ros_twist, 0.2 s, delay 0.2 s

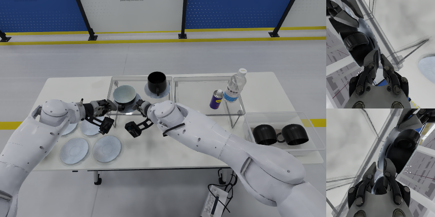R 601 154 160, 58 58 -57, 31 49 81, 19. L 605 264 159, 54 -62 -57, -27 51 -81, 6. Camera 157 31 780, 57 1 -82, -1 -100 -2

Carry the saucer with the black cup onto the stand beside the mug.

right_twist: {linear: {x: -0.002, y: -0.001, z: 0.001}, angular: {x: 0.00, y: 0.00, z: 0.00}}
right_gripper: {position: 0.022}
left_twist: {linear: {x: -0.002, y: -0.011, z: 0.000}, angular: {x: -0.01, y: 0.00, z: -0.03}}
left_gripper: {position: 0.000}
